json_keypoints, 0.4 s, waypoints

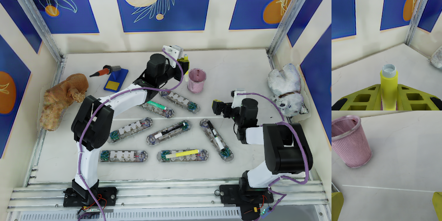R 386 -269 80, 88 22 -42, 16 -97 -17, 93. L 492 -84 229, 69 -70 -20, -67 -72 19, 14. Camera -164 -6 956, 50 1 -86, -2 -100 -2
{"right": {"points": [279.9, -295.6, 130.4, 376.7, -214.1, 90.3, 394.8, -324.3, 70.5]}, "left": {"points": [409.4, -0.2, 253.1, 480.7, -96.0, 232.3, 503.6, -71.5, 225.8]}}

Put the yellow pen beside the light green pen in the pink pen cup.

{"right": {"points": [279.9, -295.5, 130.5, 376.8, -214.1, 90.5, 394.9, -324.3, 70.7]}, "left": {"points": [430.3, -29.6, 267.0, 510.6, -118.8, 256.2, 523.7, -104.2, 252.3]}}
